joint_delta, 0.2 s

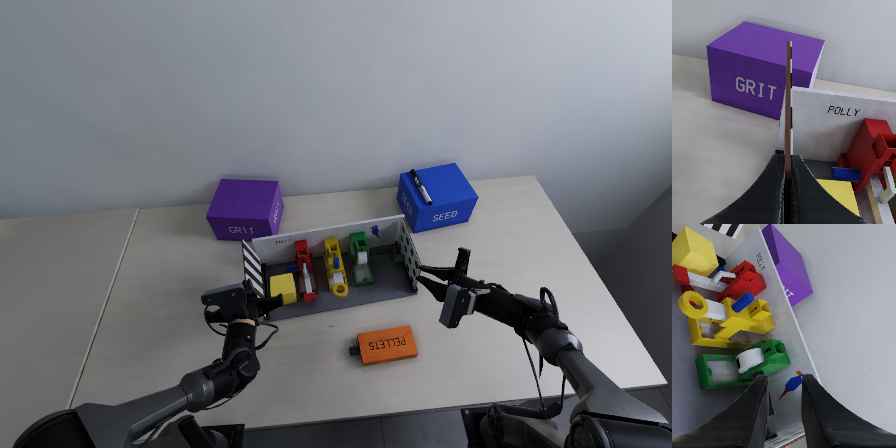R joints -11 69 -25 -84 -57 1, 281 -173 220, 64 71 -29, 61 -24 76, 19. L joints -46 73 -19 -73 -49 35, 300 219 184, 94 8 -33, 13 -99 12, 4. Camera -77 17 874, 62 -1 -79, -6 -100 -3

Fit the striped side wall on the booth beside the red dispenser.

R500500500500500500501 L499601475538446483496
